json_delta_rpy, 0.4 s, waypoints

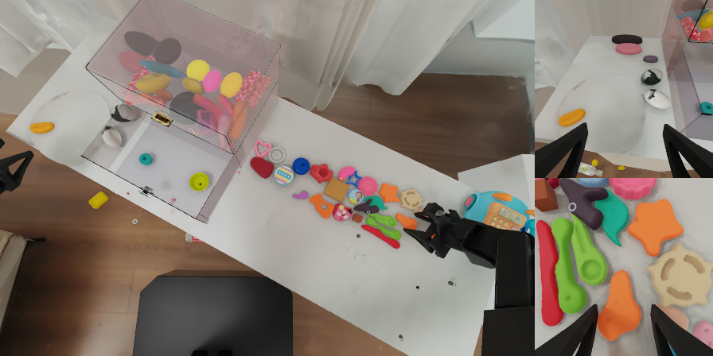R 389 -581 18, 33 39 -86, 77 -64 1, 51. L 521 372 162, 83 -30 -47, -35 -94 -1, 73. Camera 339 -188 686, 24 0 -97, 2 -100 1

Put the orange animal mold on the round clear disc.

{"right": {"position": {"x": -5.7, "y": -0.6, "z": -4.0}, "rotation": {"roll": -0.2, "pitch": 0.9, "yaw": 0.0}}, "left": {"position": {"x": 0.0, "y": -0.1, "z": -0.1}, "grip": 0.74}}
